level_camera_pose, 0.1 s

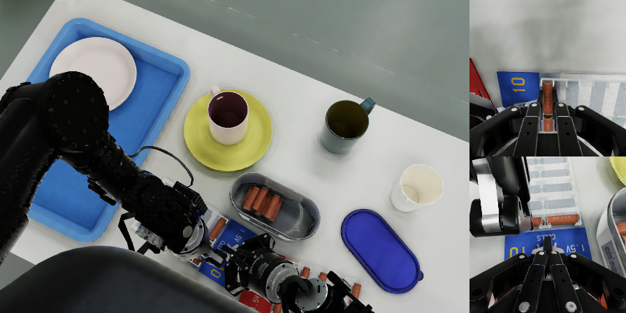R -12 982 148, -56 70 43, 61 0 80, 0. L -64 982 146, 12 99 -6, -83 13 54, 14. Camera 1000, 0 95 33, 100 0 0
R497746287444570543561500580000 L484745287512599494417513554014

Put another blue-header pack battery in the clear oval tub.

R498747286444571543561500579000 L484744287512599494417513554000
